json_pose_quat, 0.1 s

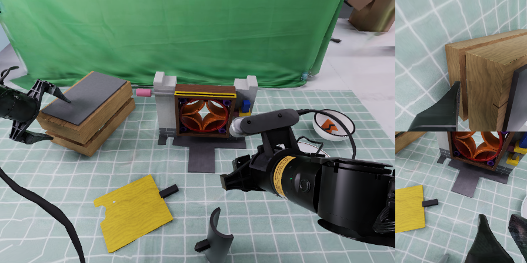R 260 -67 173, 66 21 -72, 31 -95 1, 31. L 443 379 96, 51 -27 -82, 73 -36 58, 94. Camera 12 29 517, 69 -2 -73, 1 -100 3
{"right": {"position": [0.260, -0.067, 0.173], "rotation": [0.057, -0.915, -0.149, -0.371], "gripper": 0.031}, "left": {"position": [0.443, 0.379, 0.096], "rotation": [0.259, 0.811, 0.501, 0.154], "gripper": 0.094}}

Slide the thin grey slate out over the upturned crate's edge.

{"right": {"rotation": [0.056, -0.915, -0.148, -0.371], "gripper": 0.032}, "left": {"position": [0.442, 0.379, 0.082], "rotation": [0.259, 0.814, 0.497, 0.153], "gripper": 0.095}}
